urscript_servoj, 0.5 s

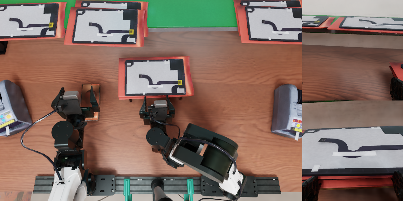R joints 62 118 30 77 56 8, 306 8 108, 99 7 -10, 7 -100 2, 79. L joints 3 45 6 35 1 -1, 302 274 205, 99 5 -8, 5 -100 0, 92. Camera 24 29 910, 33 0 -94, 1 -100 0
servoj([1.0760, 2.0568, 0.5245, 1.3504, 0.9831, 0.1430]) # right
rq_move(44) # right
servoj([0.0540, 0.7880, 0.0965, 0.6113, 0.0205, -0.0122]) # left
rq_move(9) # left

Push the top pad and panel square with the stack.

servoj([1.0981, 1.8042, 0.3496, 1.2833, 1.0149, 0.1952]) # right
rq_move(42) # right
